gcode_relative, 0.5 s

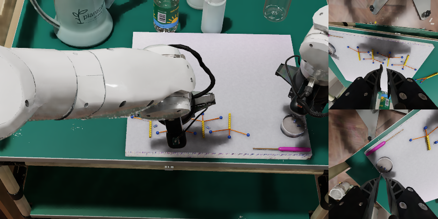R 579 -257 71, 15 -8 -99, 53 85 1, 19. L 554 -3 84, 41 -12 -91, -12 98 -18, 12. Camera 26 14 870, 56 1 -83, 4 -100 1

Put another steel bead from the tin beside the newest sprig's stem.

T1 G91 G1 X7.9 Y0.9 Z-1.4 A-0.2 B-0.2 C0.6 S18.2
T2 G91 G1 X-1.4 Y14.9 Z4.0 A-1.3 B0.0 C2.9 S11.6
